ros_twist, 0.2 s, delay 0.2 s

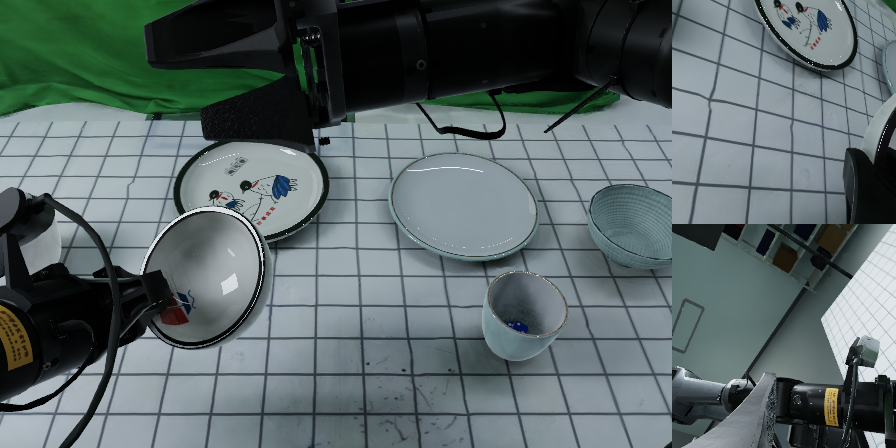R 295 91 315, -15 98 -12, 52 -3 -85, 99. L 278 161 128, 70 -36 -61, 4 -84 54, 10. Camera 20 13 505, 67 0 -74, 1 -100 1

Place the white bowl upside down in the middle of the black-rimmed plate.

right_twist: {linear: {x: 0.000, y: 0.000, z: 0.000}, angular: {x: 0.00, y: 0.00, z: 0.00}}
right_gripper: {position: 0.099}
left_twist: {linear: {x: -0.018, y: 0.053, z: 0.091}, angular: {x: -0.48, y: -0.43, z: 0.23}}
left_gripper: {position: 0.000}
